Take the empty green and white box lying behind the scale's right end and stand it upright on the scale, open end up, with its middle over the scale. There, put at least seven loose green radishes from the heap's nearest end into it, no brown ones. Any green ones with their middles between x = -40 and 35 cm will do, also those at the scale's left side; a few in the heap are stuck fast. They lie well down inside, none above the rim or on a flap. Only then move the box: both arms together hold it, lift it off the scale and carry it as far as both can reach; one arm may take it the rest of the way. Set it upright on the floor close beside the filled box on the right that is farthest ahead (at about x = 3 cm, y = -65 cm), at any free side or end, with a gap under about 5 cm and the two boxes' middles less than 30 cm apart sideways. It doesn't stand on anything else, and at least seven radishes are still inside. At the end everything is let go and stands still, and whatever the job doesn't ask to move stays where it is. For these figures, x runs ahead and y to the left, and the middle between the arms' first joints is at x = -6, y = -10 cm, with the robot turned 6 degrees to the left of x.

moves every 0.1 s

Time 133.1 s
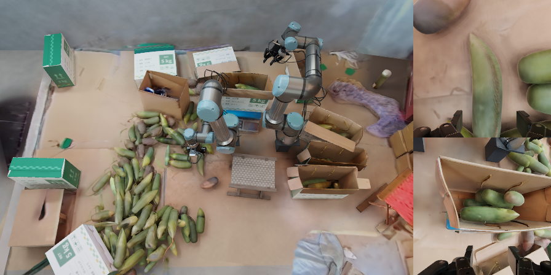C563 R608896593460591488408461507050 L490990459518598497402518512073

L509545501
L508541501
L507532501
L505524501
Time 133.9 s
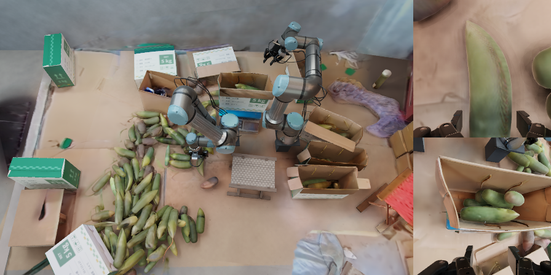C563 R608896593460591488408461507050 L493999459518598497402518512073

L501509501
L501506501
L500504501501500501460
L500502501501500501460
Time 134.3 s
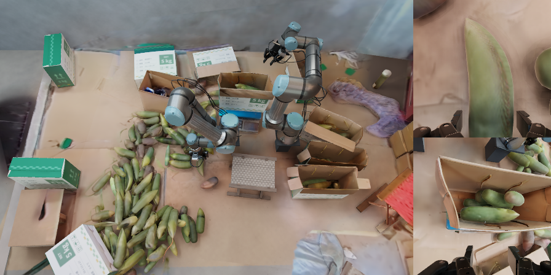C563 R608896593460591488408461507050 L493999459517598497402518512073

L499501501501500501460
hold
L500500500500500500460
L500500500500500500460
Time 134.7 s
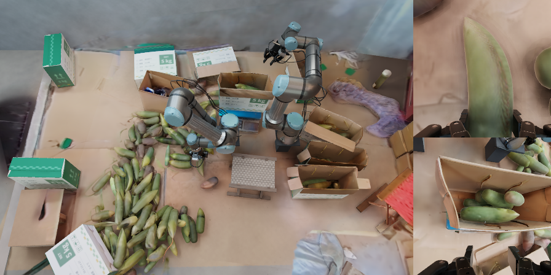C563 R608896593460591488408461507050 L493999459517599498402517512057

L500500500500500500460
L500500500500500500460
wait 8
L499484500
L497468500
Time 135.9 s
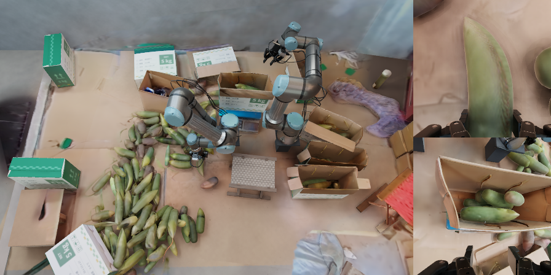C563 R608896593460591488408461507050 L493999459517599498402517512057

L492441502
L486420503500501500490
L469408510500504500490
L453401517500507501490
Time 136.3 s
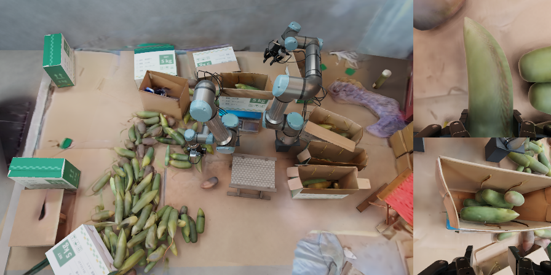C563 R608896593460591488408461507050 L489989460517599498402517513057

L434405525499510502490
L420409531499512502490
L413414539499514503490
L410419546499515503490
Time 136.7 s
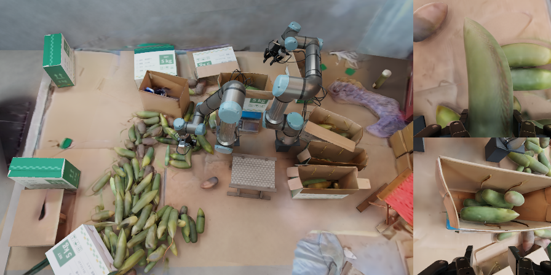C563 R608896593460591488408461507050 L471968467515599496404516522057

L419421561500516503490
L429423574500517503490
L443425587500517503490
L454426596500517503490
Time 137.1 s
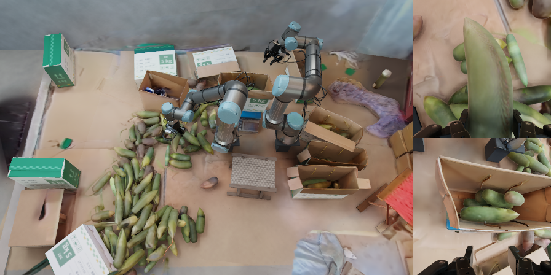C563 R608896593460591488408461507050 L453950484512599494407514535057

L470429604501518503490
L482431608501518503490
L498434612501518503490
L510436614501518503490
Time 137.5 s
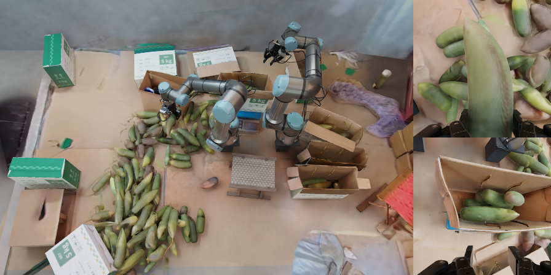C563 R608896593460591488408461507050 L448934510509599493414511549057

L524440614502518503490
L535442613502518503490
L549447609502519503490
L559450605502519503490
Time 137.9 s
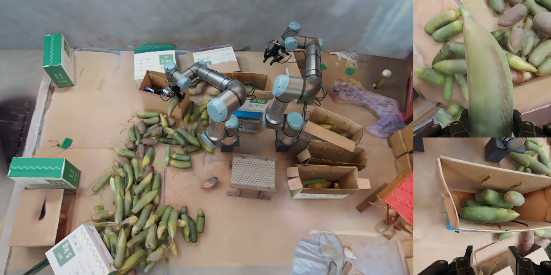C563 R608896593460591488408461507050 L455921537506600493422509562057

L571454599503519503490
L580458594503519503490
L591463585503519502490
L599468578503519502490
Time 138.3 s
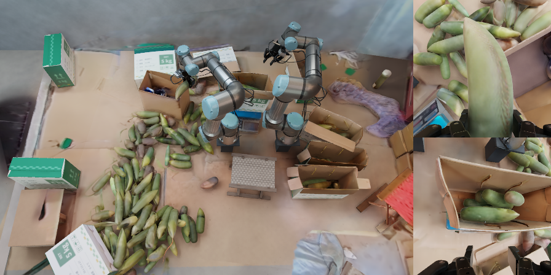C563 R608896593460591488408461507050 L474911560503600495433506574057

L608473568503520502490
L613478560503521501490
L619483548503522501490
L623487538503523501490
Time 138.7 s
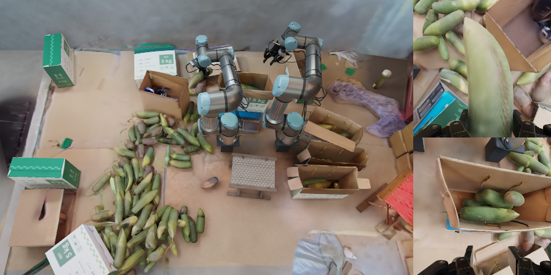C563 R608896593460591488408461507050 L500905576501600497446503584057

L627491526503525501490
L629494515503527500490
L629496502502530500490
L629497491502532500490
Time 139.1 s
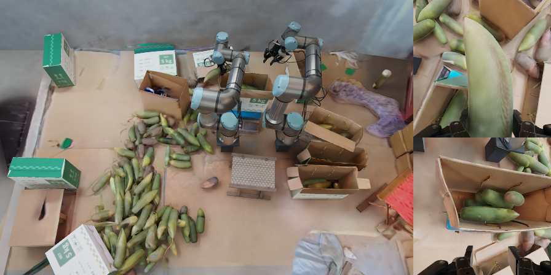C563 R608896593460591488408461507050 L532904580500600499467501594057

L621498482501533500490
L614499474501532500490
L594499474500528500490
L577499475500524500490
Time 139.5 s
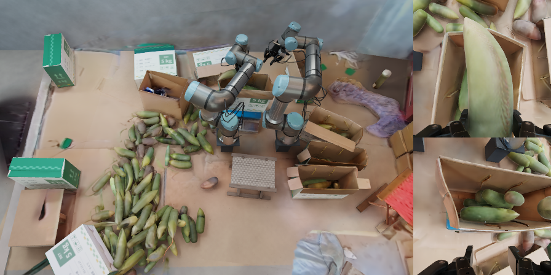C563 R608896593460591488408461507050 L559904576500600500492500600057

L552499482500516500490
L532499488500510500490
L517499493500505500490
L508499496
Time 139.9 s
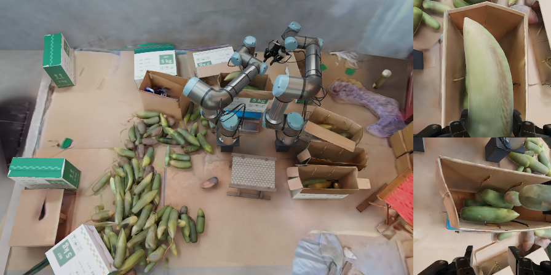C563 R608896593460591488408461507050 L569904572500600500503500600057

L503499497
L501499498
L500499498
hold
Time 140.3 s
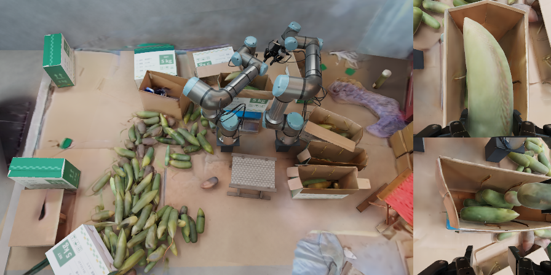C563 R608896593460591488408461507050 L570904572500600500504500600057

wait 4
L507511503504500500490
L515522505507500500490
L526536507511500500490
L534547509514500500490
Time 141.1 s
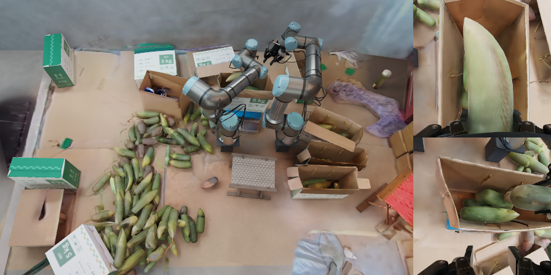C563 R608896593460591488408461507050 L573908572500600505504495600057

L535556508514500500490
L533561507513500500490
L525559504510500500490
L516555502506500500490
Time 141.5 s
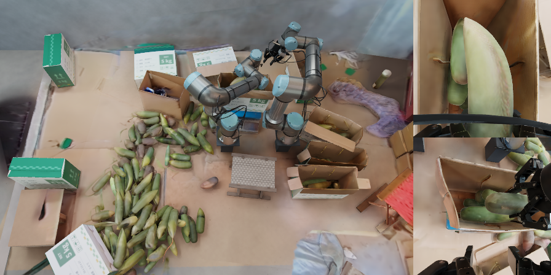C563 R608896593460591488408461507050 L580922574500599515504485599057

L509544501504501500490
L505536500
L502528500
L501524500
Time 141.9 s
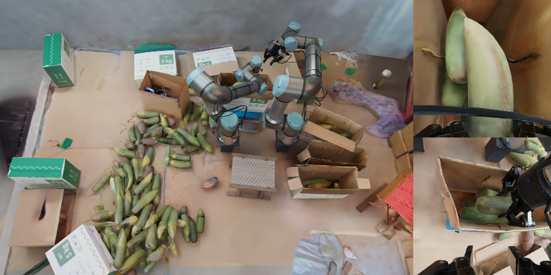C563 R608896593460591488408461507050 L582931574500598518504482598057

L501517500
L500512500
L501507500
L500504500
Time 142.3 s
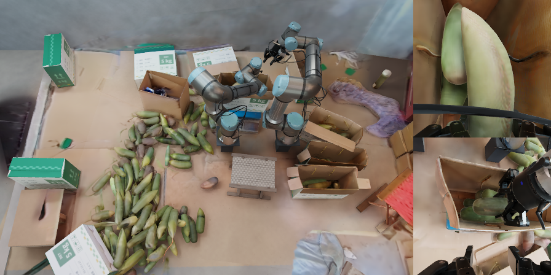C563 R608896593460591488408461507050 L582934574500598518504482598057

L500502500
hold
hold
hold
hold
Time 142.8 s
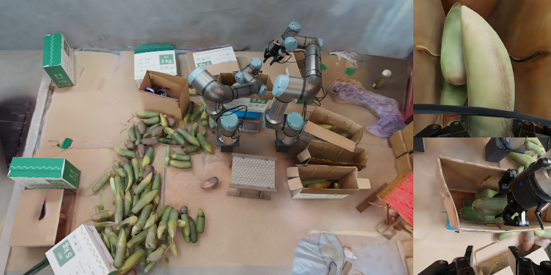C563 R608896593460591488408461507050 L582935574500598518504482598057

L501500500500500500514
L501500500500500500506
L500500500500500500506
L500500500500499499506
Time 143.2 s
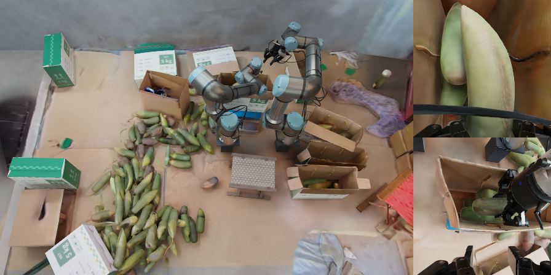C563 R608896593460591488408461507050 L582935574500598518505482598062

L500500500500499499506
hold
hold
hold
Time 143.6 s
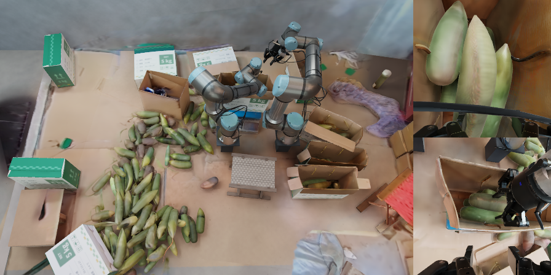C563 R608896593460591488408461507050 L582935574501598518504482598062

hold
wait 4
L500487500
L501474500
L497453499498501498500
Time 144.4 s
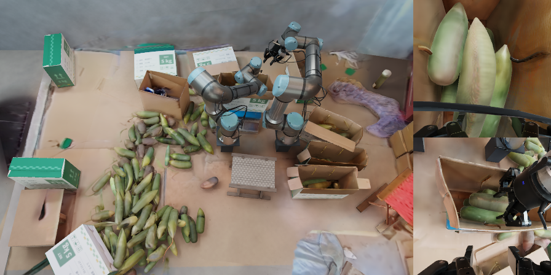C563 R608896593460591488408461507050 L582933574501598518503482598062

L494437497496501496500
L485429494492501492500
L477427492488501488500
L475435491488501487500
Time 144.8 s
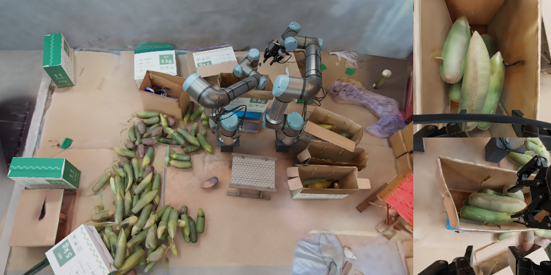C563 R608896593460591488408461507050 L579917573506599512503488599062

L476445491488501487500
L482461494492501491500
L489475496495501494500
L494486498497501497500
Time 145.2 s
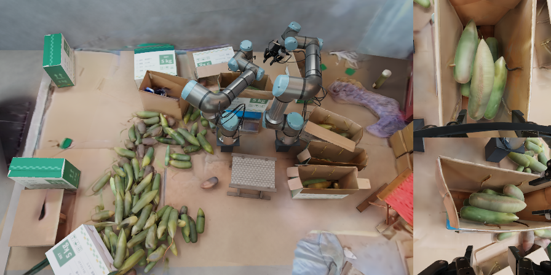C563 R608896593460591488408461507050 L574907571515599504503496600062

L497493499
L499496500
hold
hold
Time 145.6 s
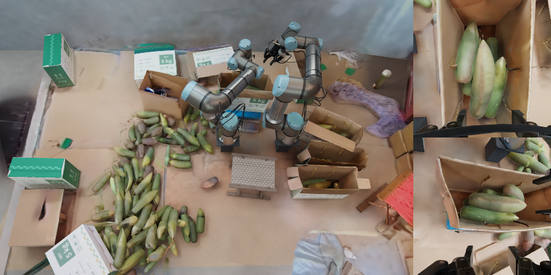C563 R608896593460591488408461507050 L574905571516599503504497600062

hold
hold
hold
hold
R500501493496507501492 L495500503500499497479
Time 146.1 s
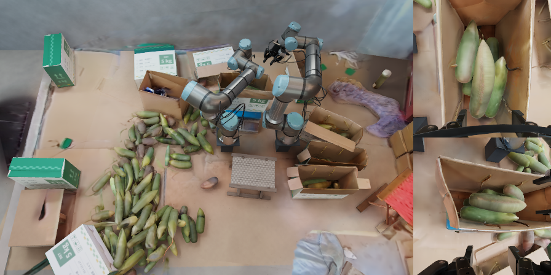C563 R608896593460591488408461507050 L574905571516599502504497600062

R501501486493513502492 L489499506500499495479
R501503474487524503492 L481497510500499491479
R501504464482532505490 L475497513500499489490
R502505456478539506500 L468496517500499485489
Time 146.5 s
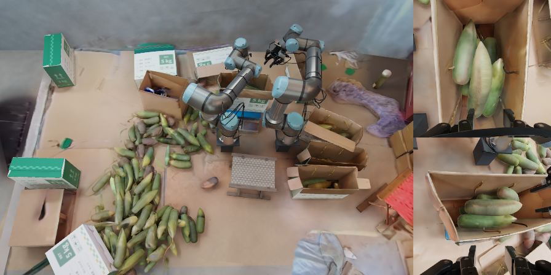C563 R609896587456589487412460526042 L570905573522598502503497600041

R502507451476543507500 L463497520500499483500
R502509449475546507500 L457498523499498480500
R501511448474547507500 L454498525499498479500
R501513447474547507500 L452500527499498478500
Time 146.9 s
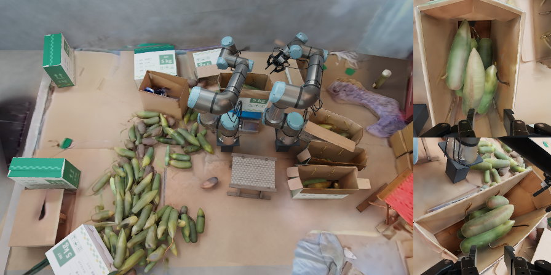C563 R609898575446583488431465563040 L561904579536593501501498600041

R501515447474548507500 L451502527500498478500
R501517447474548507500 L453504526500498479500
R501518448474548507500 L456505524500498480500
R501519450474546507500 L461506521500498482500
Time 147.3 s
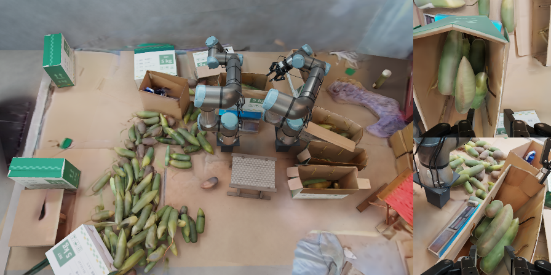C563 R609902562437578494465478591040 L550905585552585501500499600041

R501520452475544507500 L465506519500498484500
R501519459479538506500 L471506516500498487500
R500517465482532505500 L476506513500499489500
R500512477488522504500 L483504509500499492500
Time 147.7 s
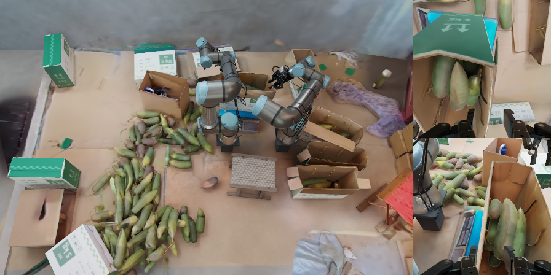C563 R610906552433574502497495600040 L542907589562579501498500600041

R499508485492514502500 L489503505500500495500
R499505492496508501500 L494501503
R500503496498504501500 L497501501
R500501498
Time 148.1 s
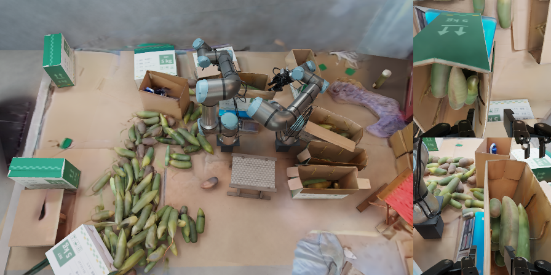C563 R609908549432573504506500600040 L540907590564577501498500600041

hold
hold
hold
hold
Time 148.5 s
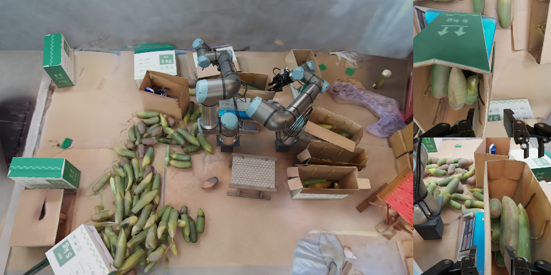C563 R609908549431573505507500600040 L540907590565576501498500600041

hold
R497512501 L503511500
R494523501 L506522500
R491532502 L509532500
R490538501 L510538500
R490535501 L510536500
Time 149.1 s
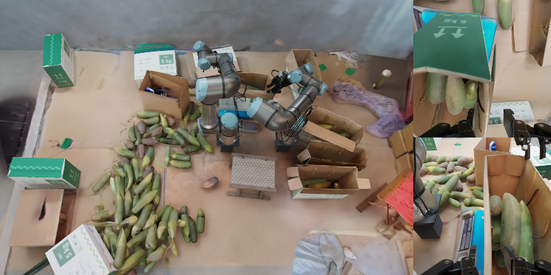C563 R608914549431573505507500600040 L542914590564576501498500600041

R491531501 L509532500
R492527501 L508528500
R493524500 L507525500
R495518500 L505518500
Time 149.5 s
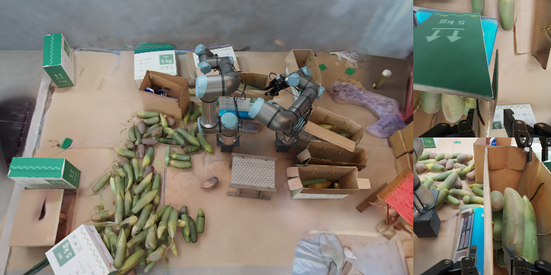C563 R606921550431573505507500600040 L544921591564576501498500600041

R497512500 L503512500
R498507500500500500460 L502507499500500500460
R499503500500500500460 L501504499500500500460
R499501500500500500460 L501502499500500500460
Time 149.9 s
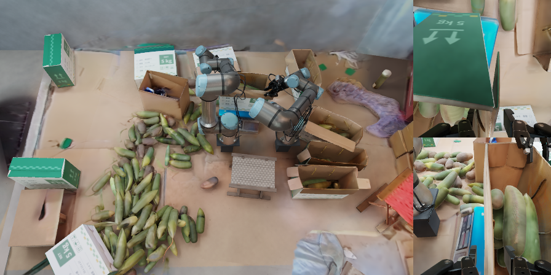C563 R605923550431573505507500600036 L544923591564576501498500600036

hold
R500500500500500500470 L500499500500500500468
R500500500500500500483 L500499500500500500484
R501498499500500500492 L500499499499500500489
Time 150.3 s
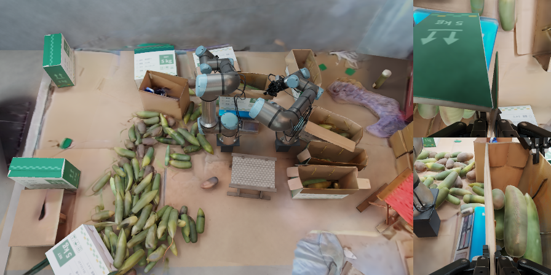C563 R605924549431573504507501600009 L544923591564576502498499600011

R501498499500500500492 L500499499499500500489
R501498499500500500492 L500499499499500500489
R501498500
R501498500
R501498501
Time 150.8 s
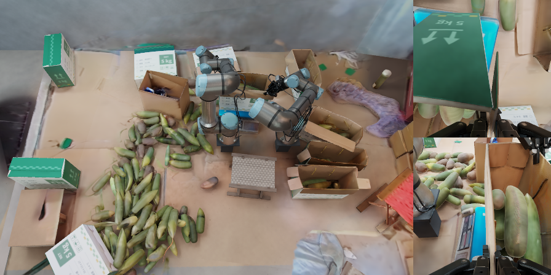C563 R605924549431572504507501600009 L544923590564576501498500600011

R501498501
R501498501
R501498501
R501499501
R501499501
R501499501
R501499501
R501499501
R501499501
R502487501 L501488500
R503475501 L502476500
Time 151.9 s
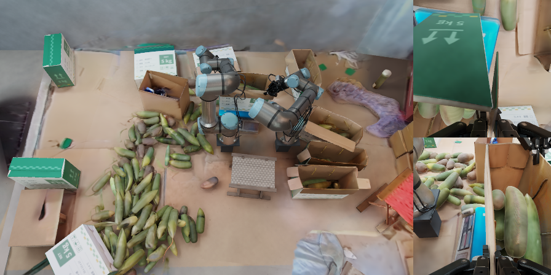C563 R605923549431572504507501600009 L544923590564576501498501600011

R511460501 L511460501
R519449501 L519446503
R530441501501501499492 L532438504
R540436500 L541433504
